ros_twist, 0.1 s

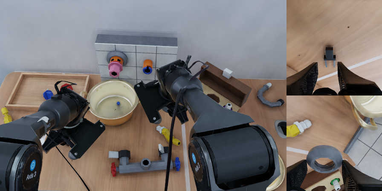R 340 -92 111, 41 -5 -91, 82 46 34, 56. L 238 211 57, 19 33 -92, -87 49 0, 33. Camera -133 -41 702, 64 4 -77, 6 -100 0

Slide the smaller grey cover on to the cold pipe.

right_twist: {linear: {x: 0.023, y: 0.124, z: 0.087}, angular: {x: 1.06, y: -0.53, z: -0.37}}
right_gripper: {position: 0.015}
left_twist: {linear: {x: 0.000, y: 0.000, z: 0.000}, angular: {x: 0.00, y: 0.00, z: 0.00}}
left_gripper: {position: 0.032}
